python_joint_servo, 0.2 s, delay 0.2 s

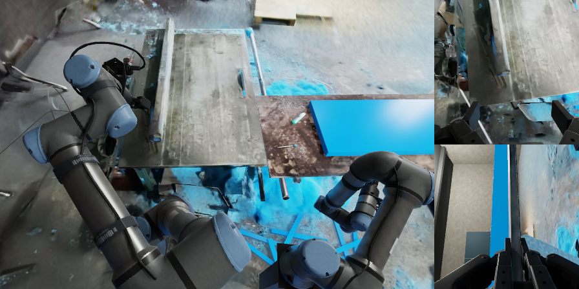R joints -122 -165 -112 97 95 89, 475 -722 666, 89 -45 0, -1 0 -100, 13. L joints -46 -54 -111 -85 71 40, 375 360 1088, 46 -2 -89, 1 -100 2, 88. Camera -179 24 1732, 56 4 -83, 10 -99 2
right.servo_j([-2.128, -2.878, -1.959, 1.693, 1.656, 1.551])
right.gripper.move(0.013)
left.servo_j([-0.797, -0.948, -1.934, -1.483, 1.231, 0.691])
left.gripper.move(0.088)

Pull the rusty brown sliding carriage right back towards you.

right.servo_j([-2.166, -2.884, -1.985, 1.725, 1.691, 1.551])
right.gripper.move(0.000)
